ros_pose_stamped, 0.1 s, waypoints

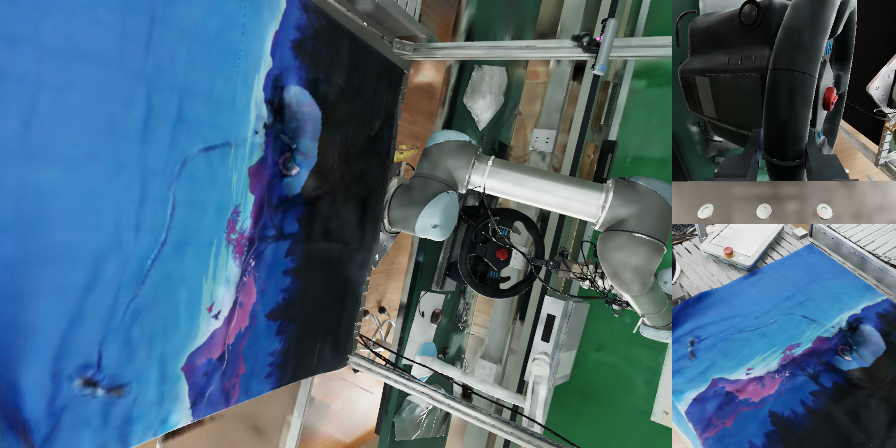R -494 99 274, 28 -2 -96, 96 -7 28, 32. Camera 989 -45 577, -81 10 -58, -59 -18 79
pose: {position: {x: -0.4938, y: 0.0986, z: 0.2742}, orientation: {x: 0.725, y: 0.673, z: 0.098, w: 0.105}}
gripper: {position: 0.0318}

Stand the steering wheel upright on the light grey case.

pose: {position: {x: -0.4941, y: 0.0996, z: 0.2736}, orientation: {x: 0.725, y: 0.672, z: 0.101, w: 0.110}}
gripper: {position: 0.0822}
